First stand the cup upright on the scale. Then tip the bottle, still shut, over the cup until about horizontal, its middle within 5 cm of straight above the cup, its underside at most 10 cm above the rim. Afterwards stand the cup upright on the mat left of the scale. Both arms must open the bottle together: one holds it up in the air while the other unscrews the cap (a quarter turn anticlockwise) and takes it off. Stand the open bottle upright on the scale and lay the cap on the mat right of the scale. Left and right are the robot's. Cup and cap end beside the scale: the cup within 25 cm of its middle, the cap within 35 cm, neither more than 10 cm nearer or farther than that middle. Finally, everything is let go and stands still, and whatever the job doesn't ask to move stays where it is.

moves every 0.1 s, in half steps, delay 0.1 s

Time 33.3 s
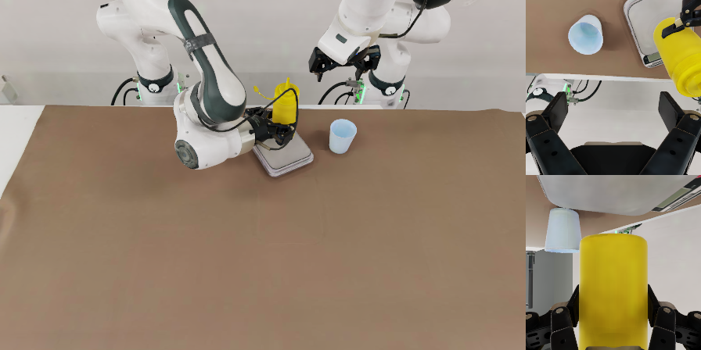C554 R520685434566535566429499571064e424592473 L544647429500595531400501497088e605582510

L416488499476554506500
L412500494476554508500
L412506494476556510500
L412518494476556512500
L412528494476556512500
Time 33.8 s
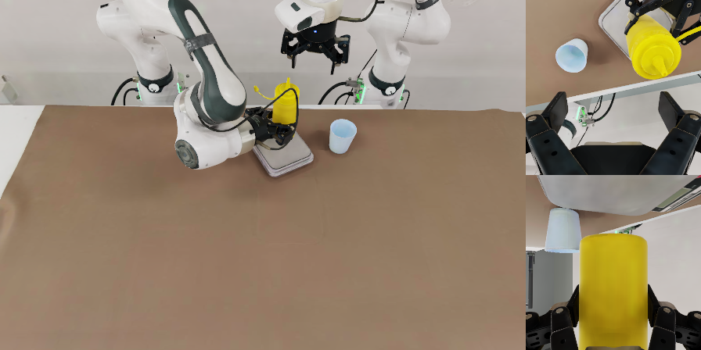C554 R520685434566535566429499571064e424592473 L529644431505599515404501528088e603582511

L426556495478550512500
L440580495482544510500
L466594493488534508500
L484596494490526506500
L496582492492518504500
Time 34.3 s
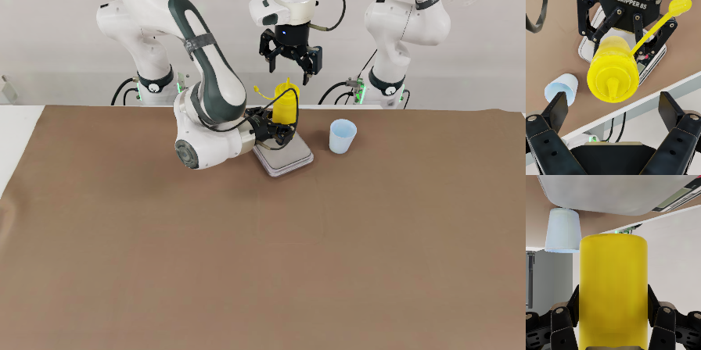C554 R520685434566535566429499571064e424592473 L517653431502600503414500551088e602582513

L500568494494514504500
L502544496494512502500
L502526496496510502500
L500514496496508502460
L500510496496506502460
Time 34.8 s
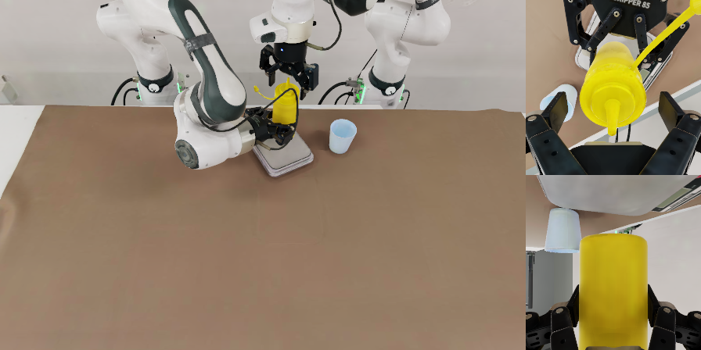C554 R520685434566535566429499571064e424592473 L517662431501600502417500555088e602582513

L500508496496506502460
L500508496496506502460
L500508498496506502460
L500506498496506502460
R502496502 L502504500498504502460
